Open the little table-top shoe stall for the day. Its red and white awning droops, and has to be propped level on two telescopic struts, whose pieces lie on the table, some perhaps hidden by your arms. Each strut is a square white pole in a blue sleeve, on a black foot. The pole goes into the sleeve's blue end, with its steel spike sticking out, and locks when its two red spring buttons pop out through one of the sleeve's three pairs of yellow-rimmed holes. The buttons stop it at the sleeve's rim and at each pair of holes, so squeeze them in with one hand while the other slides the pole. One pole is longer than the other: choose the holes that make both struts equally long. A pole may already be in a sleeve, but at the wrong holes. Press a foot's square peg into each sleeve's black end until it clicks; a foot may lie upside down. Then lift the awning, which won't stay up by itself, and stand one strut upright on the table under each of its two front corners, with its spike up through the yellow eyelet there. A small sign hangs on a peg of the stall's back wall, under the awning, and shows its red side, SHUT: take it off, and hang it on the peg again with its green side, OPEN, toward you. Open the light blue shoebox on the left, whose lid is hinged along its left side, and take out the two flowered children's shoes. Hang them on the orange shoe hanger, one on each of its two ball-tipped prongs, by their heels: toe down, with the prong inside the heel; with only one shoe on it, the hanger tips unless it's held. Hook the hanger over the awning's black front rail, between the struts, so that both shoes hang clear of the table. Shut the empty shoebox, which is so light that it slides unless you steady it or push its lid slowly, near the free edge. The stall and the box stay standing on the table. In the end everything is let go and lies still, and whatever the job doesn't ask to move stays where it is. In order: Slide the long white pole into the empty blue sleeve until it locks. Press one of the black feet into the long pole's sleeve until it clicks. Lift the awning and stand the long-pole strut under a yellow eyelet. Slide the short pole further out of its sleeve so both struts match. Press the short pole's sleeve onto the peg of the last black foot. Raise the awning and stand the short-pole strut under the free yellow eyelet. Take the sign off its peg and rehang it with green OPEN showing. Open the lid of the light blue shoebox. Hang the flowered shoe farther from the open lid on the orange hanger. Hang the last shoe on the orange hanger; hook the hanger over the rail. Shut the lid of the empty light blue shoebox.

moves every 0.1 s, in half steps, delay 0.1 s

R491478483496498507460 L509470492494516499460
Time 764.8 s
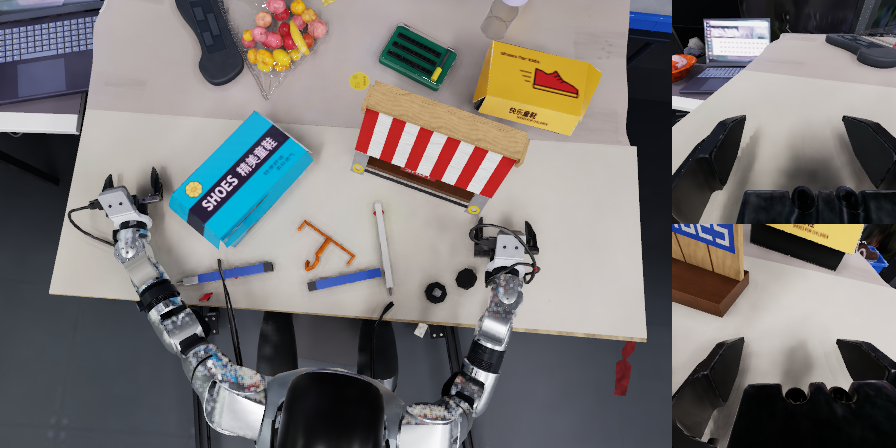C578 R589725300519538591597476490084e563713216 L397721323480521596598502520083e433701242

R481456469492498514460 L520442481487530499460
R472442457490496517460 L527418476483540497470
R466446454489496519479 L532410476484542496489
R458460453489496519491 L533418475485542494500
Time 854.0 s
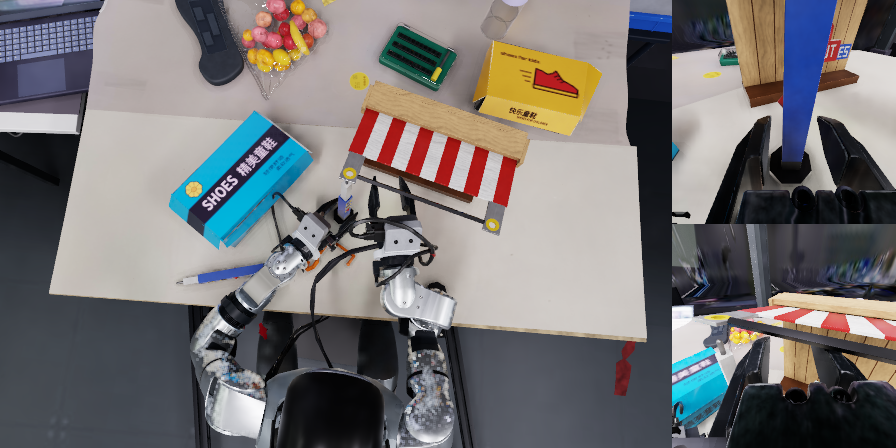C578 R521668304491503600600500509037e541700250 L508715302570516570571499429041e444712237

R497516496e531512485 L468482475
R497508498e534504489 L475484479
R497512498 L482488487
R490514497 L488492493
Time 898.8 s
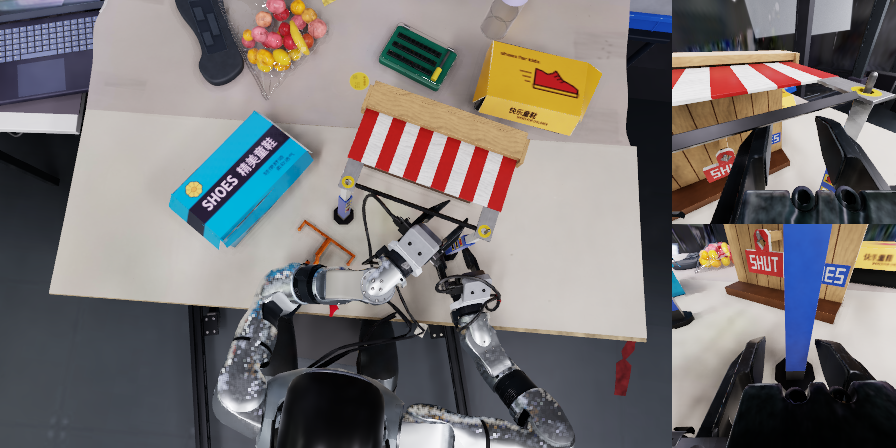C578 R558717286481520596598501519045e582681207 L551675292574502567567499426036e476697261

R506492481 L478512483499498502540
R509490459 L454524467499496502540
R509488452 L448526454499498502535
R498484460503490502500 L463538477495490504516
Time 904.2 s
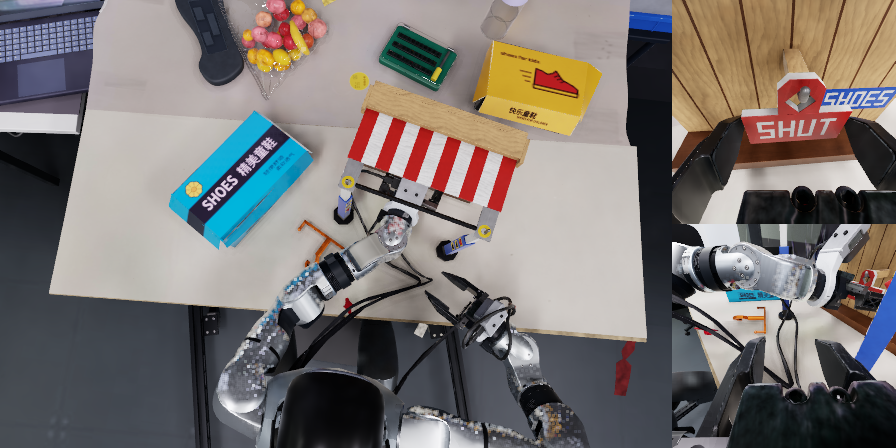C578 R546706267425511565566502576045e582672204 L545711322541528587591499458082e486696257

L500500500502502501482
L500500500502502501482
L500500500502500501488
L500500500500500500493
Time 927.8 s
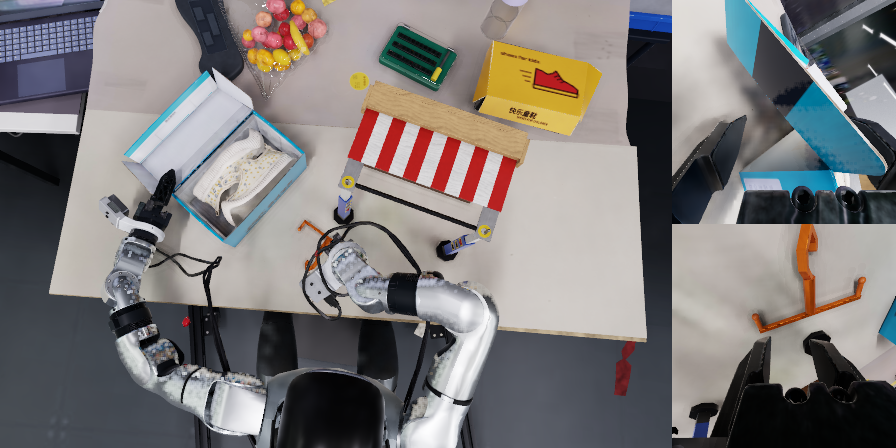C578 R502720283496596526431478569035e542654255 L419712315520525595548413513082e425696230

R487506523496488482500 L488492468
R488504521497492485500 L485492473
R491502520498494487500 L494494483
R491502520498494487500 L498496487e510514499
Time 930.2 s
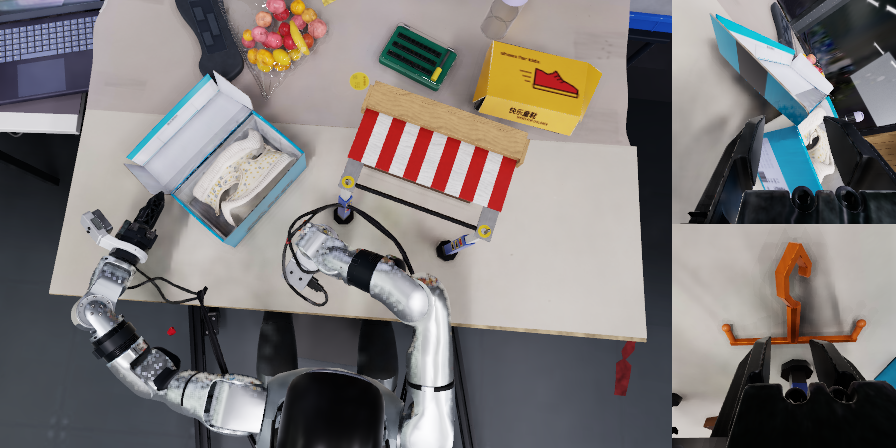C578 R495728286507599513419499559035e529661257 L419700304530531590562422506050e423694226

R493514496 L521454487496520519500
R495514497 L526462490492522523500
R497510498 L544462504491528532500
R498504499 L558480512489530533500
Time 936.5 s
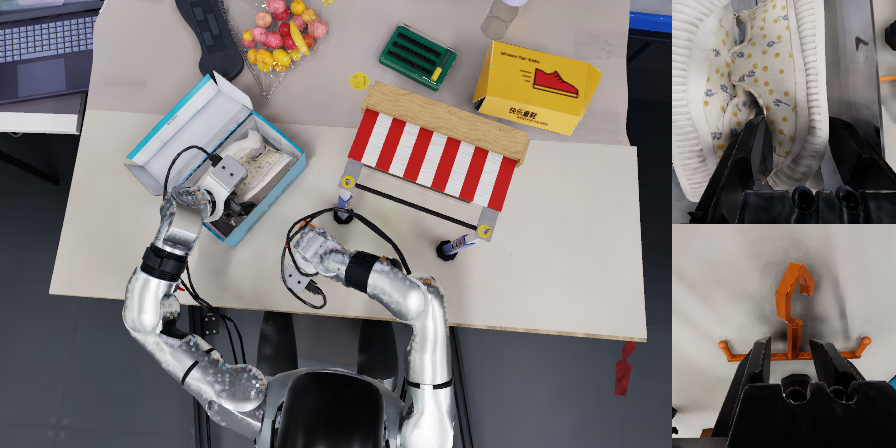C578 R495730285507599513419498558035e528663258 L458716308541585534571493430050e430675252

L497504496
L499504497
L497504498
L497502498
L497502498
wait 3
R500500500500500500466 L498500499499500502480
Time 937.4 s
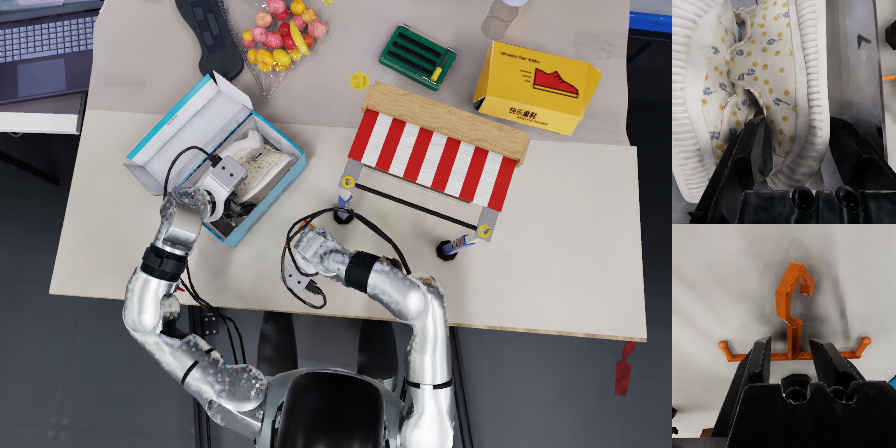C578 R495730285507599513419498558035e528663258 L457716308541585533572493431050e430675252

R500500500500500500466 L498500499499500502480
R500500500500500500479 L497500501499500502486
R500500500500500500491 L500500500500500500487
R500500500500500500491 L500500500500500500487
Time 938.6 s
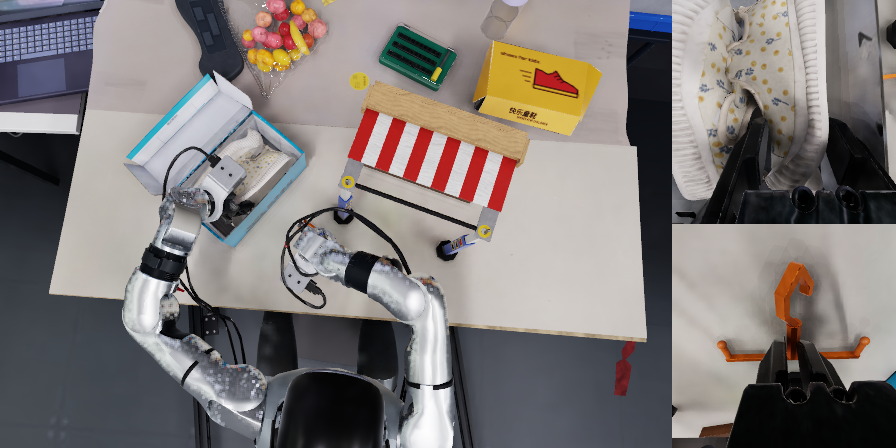C578 R494728285507599514418498558010e529662258 L457716308541585534573493432042e430675251

R503448483488510516491 L516438512525502475490
R503450479483516527491 L522430514533502470490
R499450477481516530491 L525426516537502466490
R499450477479518534491 L528422516542502462490
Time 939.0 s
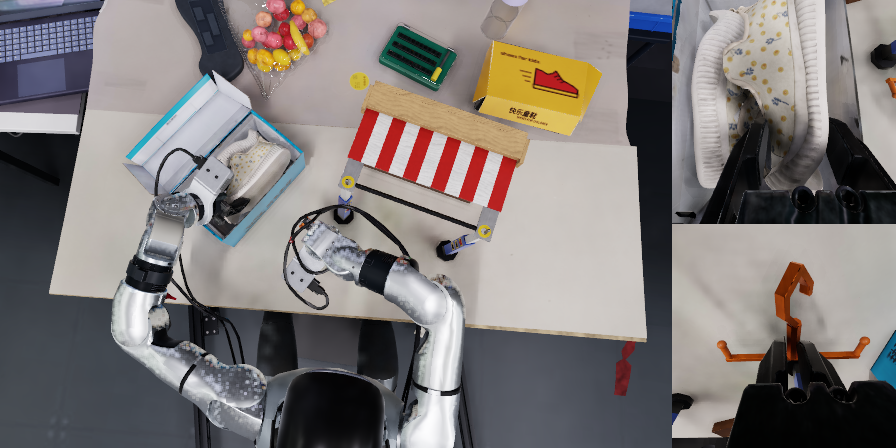C578 R496718284495600508424492565010e536657256 L456709309550574546574492433042e426674245

R498450476479518534491 L529414518545502461490
R497450473478518536491 L530408519545502461490
R497450473478516536491 L528406520547500462490
R497450473478516536491 L521414516544496467490
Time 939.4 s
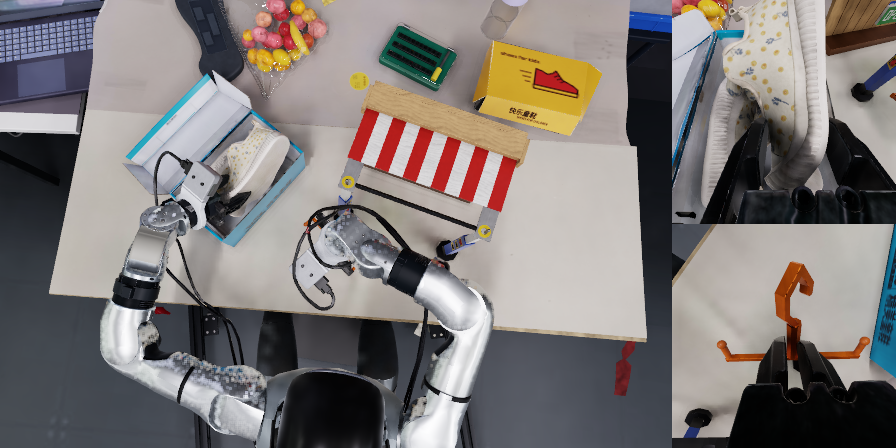C578 R497710281479598500433486573010e544654255 L458701310560555558574491433042e423675239

R496448475478516536491 L518418513544492470490
R496448475478516536491 L517422510543486476490
R498446476479516537491 L516428509540482481490
R498446476479516537491 L514432508539476488490
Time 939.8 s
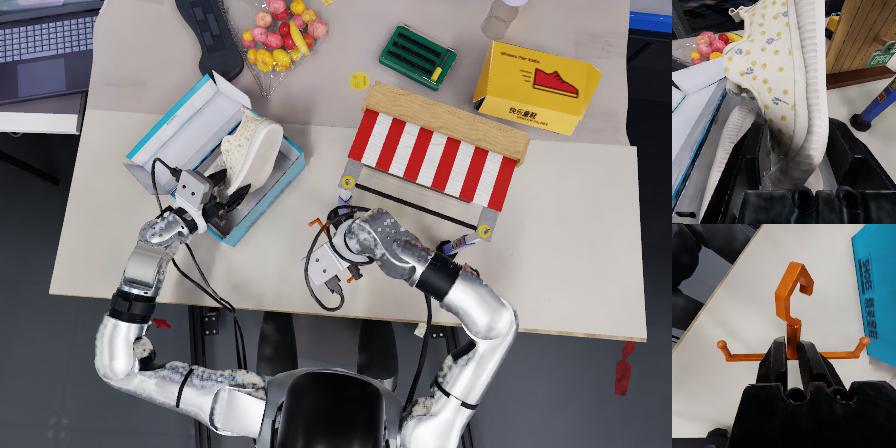C578 R498701278458590492447482583011e553654251 L459694312559534574579495439042e421677233

R498444476479516537491 L510440506537472491490
R496444475479518537491 L508452502532468495490
R497442477479518537491 L507460499531464499490
R497444477478516536491 L504466497529460502490e503534495
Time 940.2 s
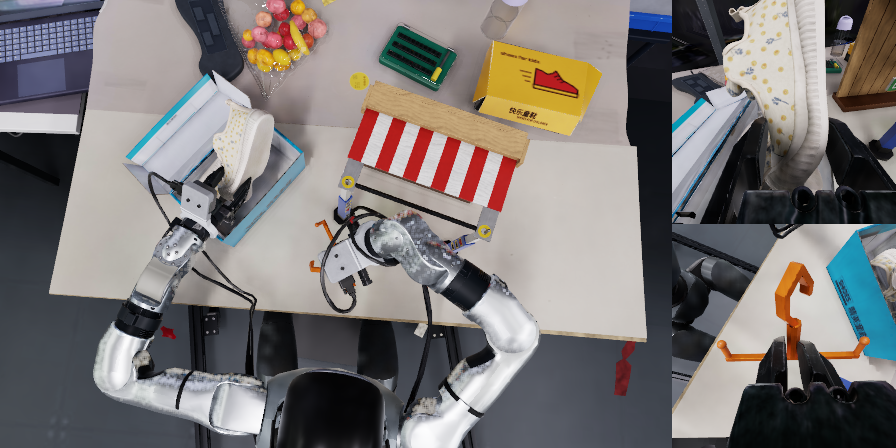C578 R498692275440579489460482590011e560654247 L459689313542521588590503456042e420680230

R497442477478516536491 L502472497529460502490e506538501
R497442477479516537491 L500478496525460505490
R499442477478518538491 L500480496524460507490
R499442477478516538491 L501486494522460506490
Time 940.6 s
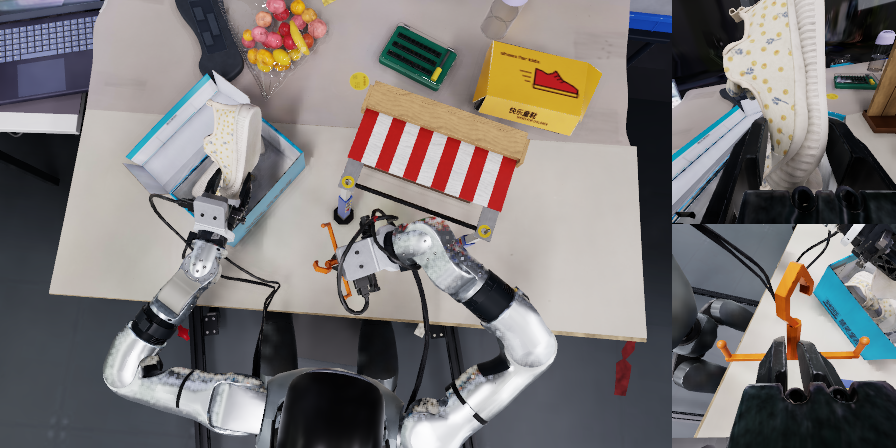C578 R499683272424564489474486595011e566655243 L458686313518508598598512482042e421686231

R498440478479516537491 L499492493520458505490
R498440478479516537491 L500496491519458506490
R498440478479516537491 L500496491519458506490
R495442481480516535491 L500496491518458508490
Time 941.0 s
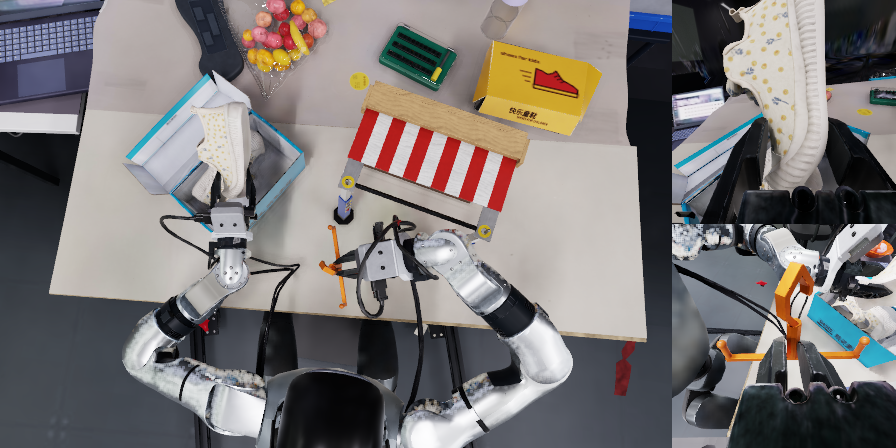C578 R500674270413549492486491599011e570656238 L458685312494498600599516506042e425692237

R489444482481516533491 L500496491521458507490
R474450490484514528491 L500496491520460509490
R461454496486514524491 L498496492520458509490
R441460506490514517491 L499494490520458509490
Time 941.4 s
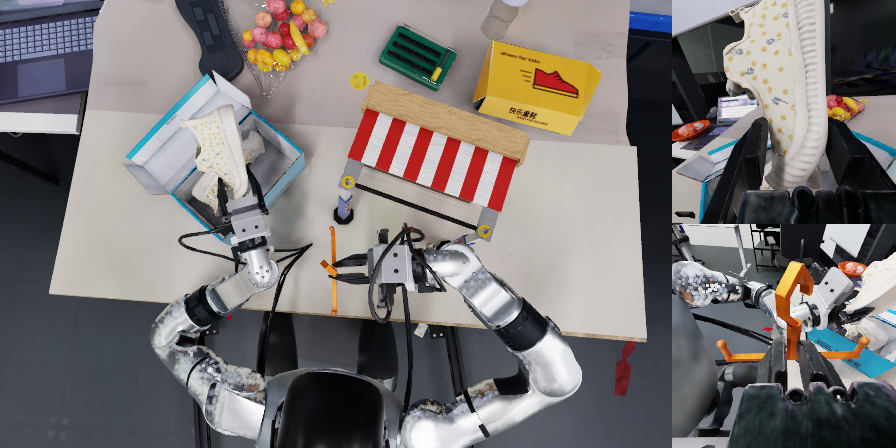C578 R496665268405532498498499600011e572656236 L457684311466485593592518536042e434700244

R430460511493512512491e468500544 L499494490519458506490e565544523
R448474507496508507491e474506538 L499494493513474505490e551538508
R451474514497510505491 L499492493515474506490
R444476521498512503491 L493484492518470508490
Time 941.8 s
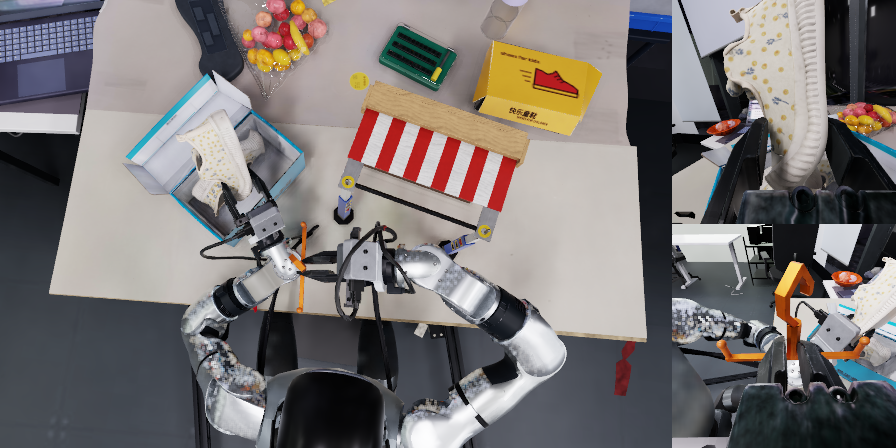C578 R486661270404529504504500600011e566655242 L457684311449477583581518555042e444706248

R446480515496508503491 L504490493516474504490
R445486524495512504491 L507490492516474504490e552522509
R441492531496514503491e450512541 L507490492519470504490e561522507
R452494524498510503491e456518537 L504488493516476504490
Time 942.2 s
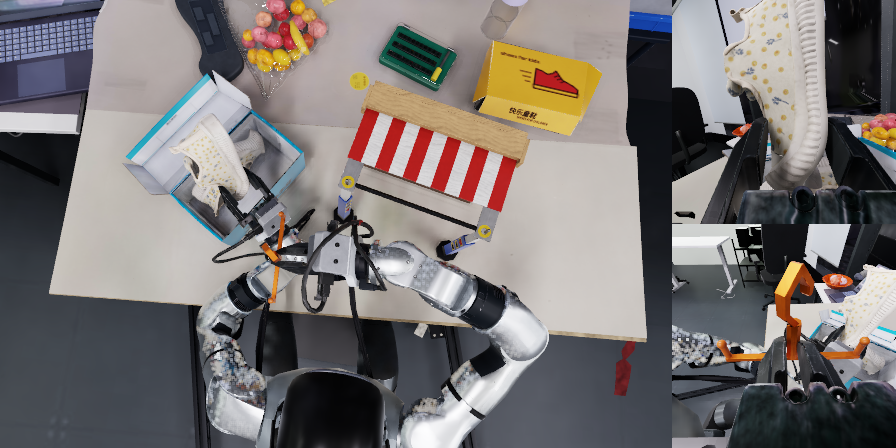C578 R476659272405529508508501600011e561654247 L456684310437470572571516569042e449708249

R464494528500510504491 L498484495517474507490
R473496535503514504491 L504486493517478503490
R464502530499510502491 L510490494517478503490e550508505
R478500522501508503491 L510492494512488502490e541512496
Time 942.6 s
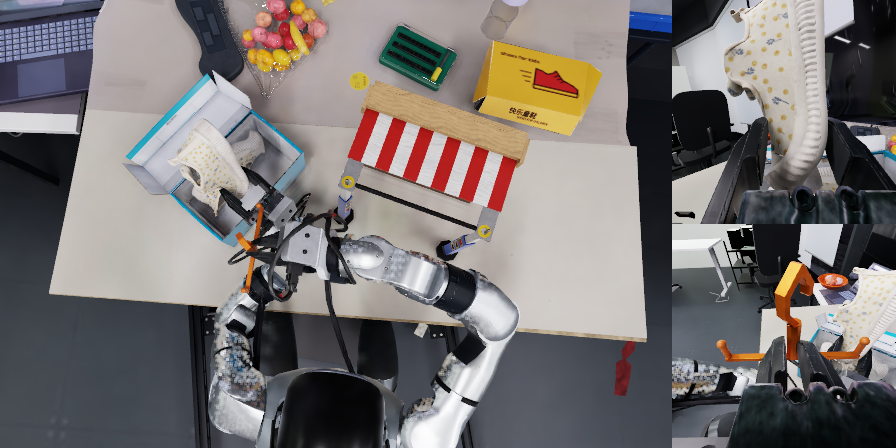C578 R467660277405529513514501599011e552657253 L455683309426462556555513582042e457709250

R482498520501506503491e478520515 L507490495512490502490
R483498518501506503491e478524515 L503486495512492502490
R483498518500506504490 L511490497509494500490
R489494519503506504490 L515488497510498499490e531506497
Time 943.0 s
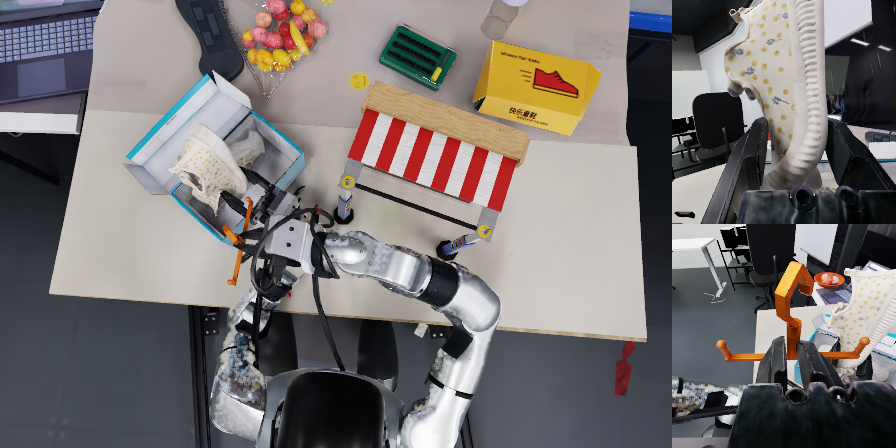C578 R464661279406529516517501599011e548659255 L454683309423459549548512587042e462711250

R489498515501504503491 L514490499509498500490e536508493
R489498512 L513488498509498500490
R487498511501504503490 L506486497510496503490
R488498509e484514507 L513488498509500500490
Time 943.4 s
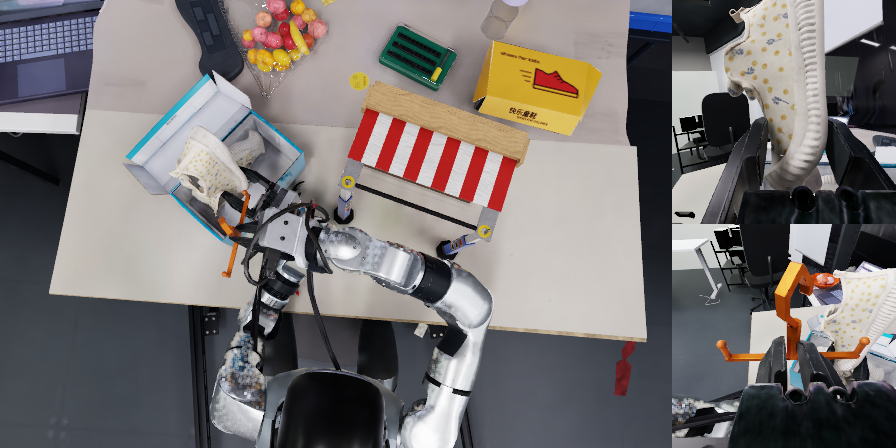C578 R462662281406529518519501598011e545660256 L454684309421458544544511589042e466711250

R493496505e490514506 L517486498510502499490e522502498
R498494503 L519488499508506498490e521502496
R503492504 L517486498507506499490
R502494501 L514486499506506501490
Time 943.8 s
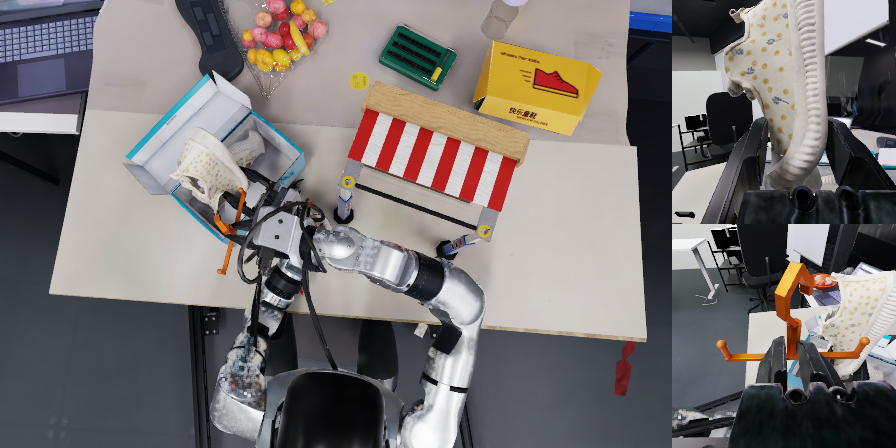C578 R461662282406529519520500598011e544661257 L454684309420458542542510590042e468711249

R500494500 L516490500506506501490
R500496500 L516490500506506501490
L512492500504504500490
L507496499
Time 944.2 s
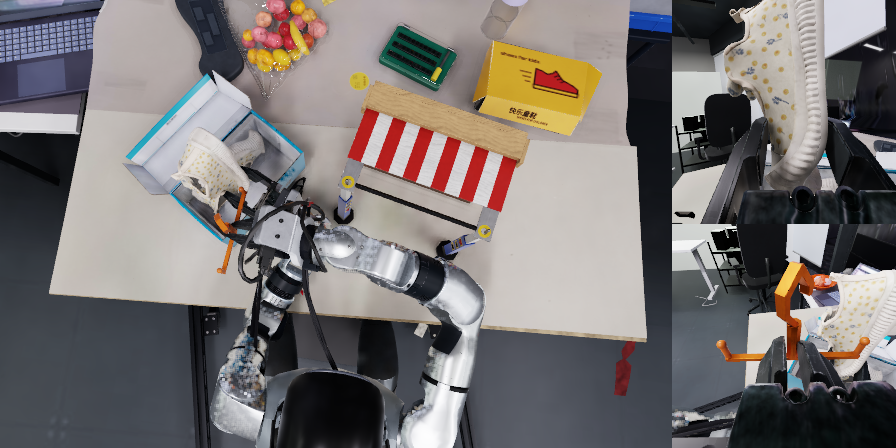C578 R461662282406528519520501598011e544661257 L455683308421456543544508589042e468711249

L503496499
hold
hold
hold
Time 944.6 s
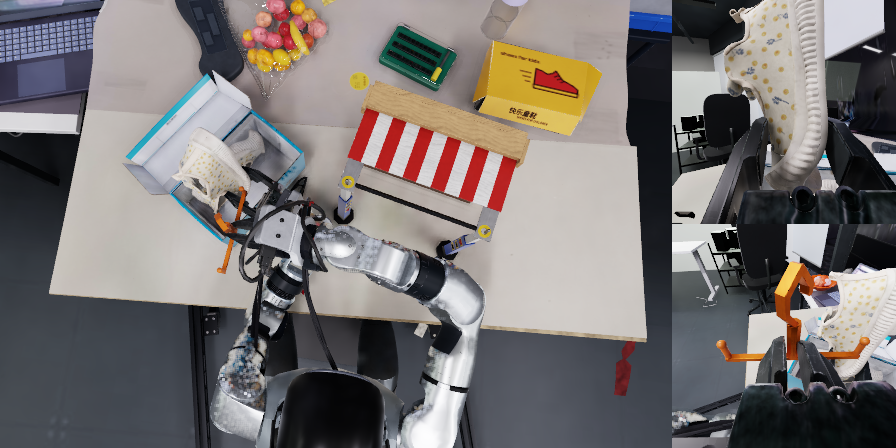C578 R461662282406528519520501598011e543661257 L456682308421456543544507589042e468711249

hold
R477500485500498500490
R454500472500496500490
R438498467500494500490
R436496471
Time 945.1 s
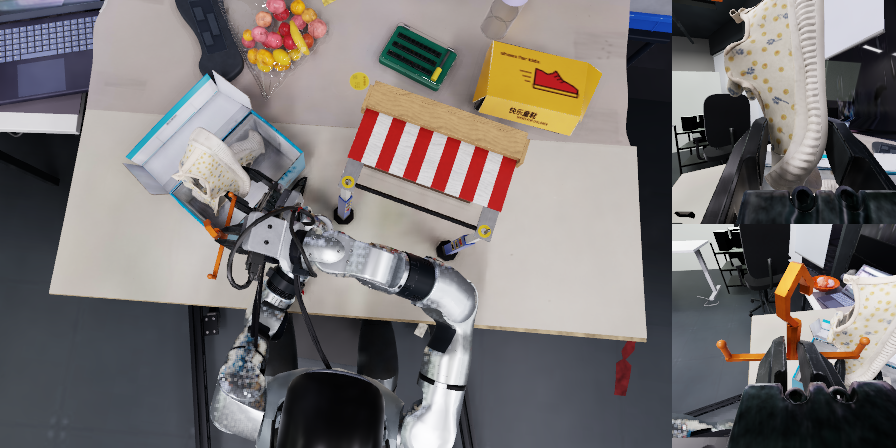C578 R454662278405528516517500599011e539661257 L456682308421456543544507589042e468711250

R439500493
R444504510498504499490
R448506528500508500490e443500495
R456506533501510498490e447500493
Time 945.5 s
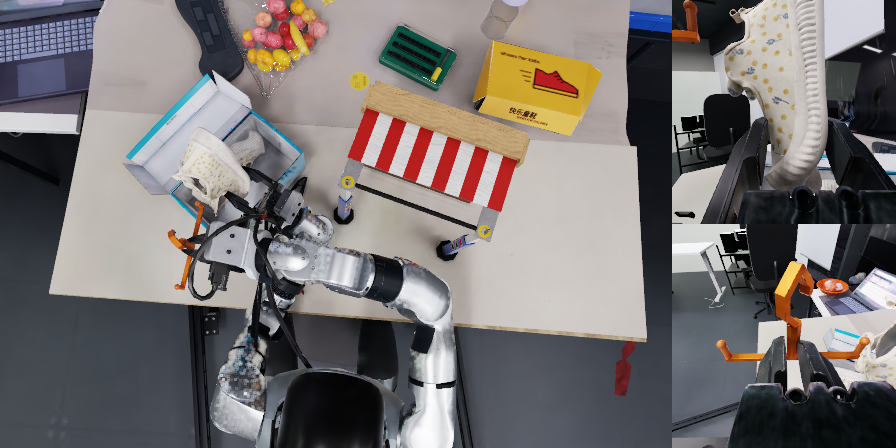C578 R443662277405528516517501599011e529660257 L456682308421456543544507589042e468711250

R467502530501508498490
R481498530503510499490
R484500528500510500490
R486500524502508501490
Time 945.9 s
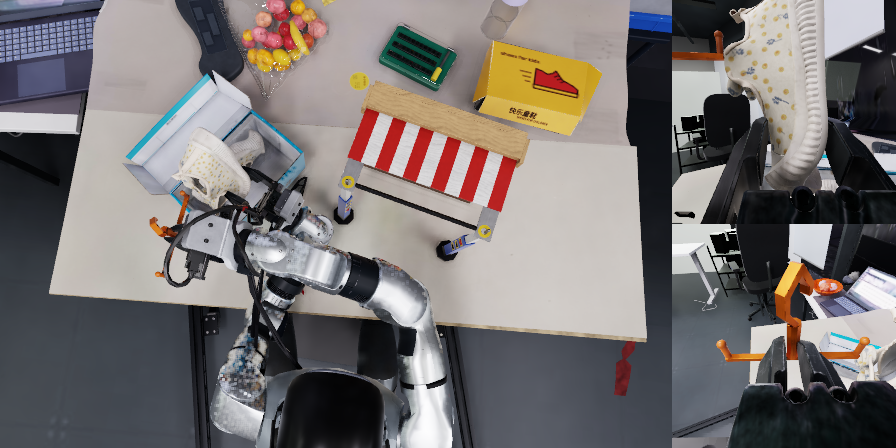C578 R438662281406528520521501598011e523660256 L456682308421456543544507589042e468711250

R490502517
R499502518502506497490
R505502516502506497490
R507502516502508497490
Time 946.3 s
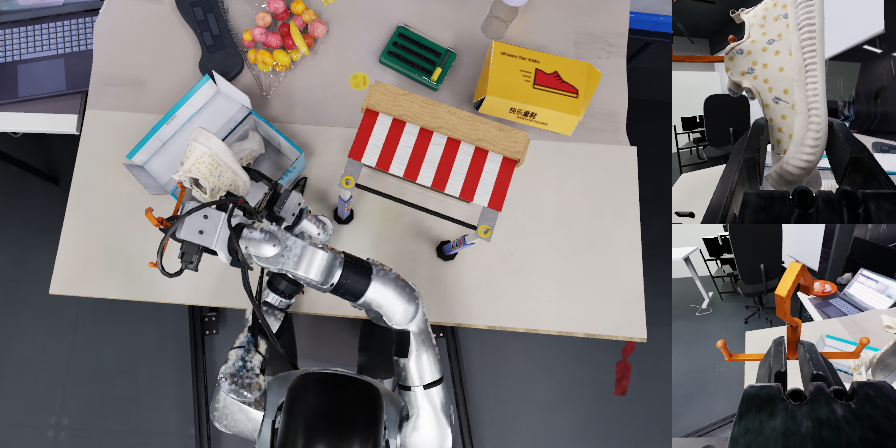C578 R437662284406527523525502597011e521659255 L456682308421456543544507589042e468711250

R507504516502508497490
R509504517502508497490
R507504513
R505504507
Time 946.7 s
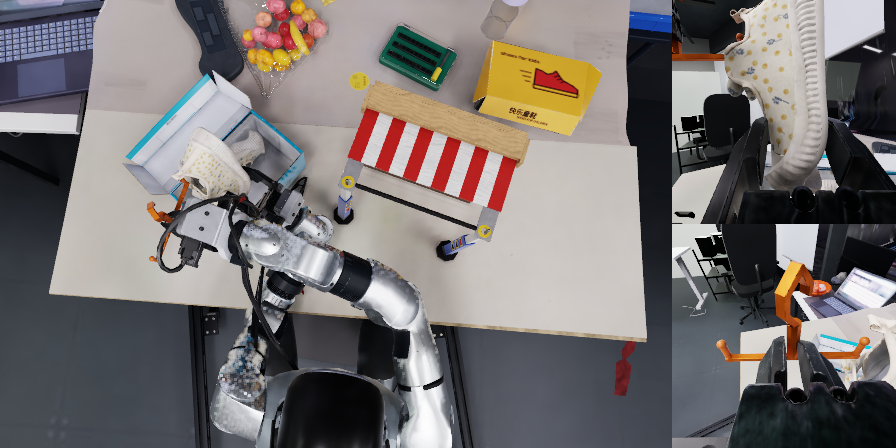C578 R437662286407527526528501596011e521659255 L456682308421456543544507589042e468711250

R504504505
R503504504
R504504505
R504504505
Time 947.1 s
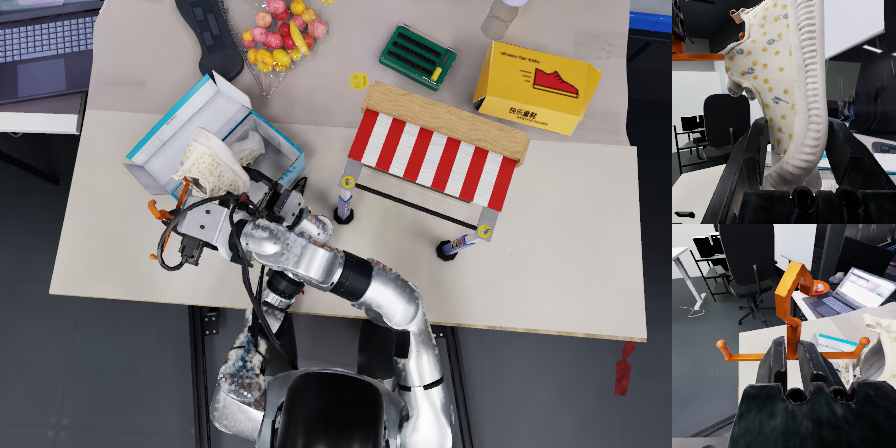C578 R438662287408527527529501596011e521659255 L456682308421456543544507589042e468711250

R503502502
hold
hold
hold
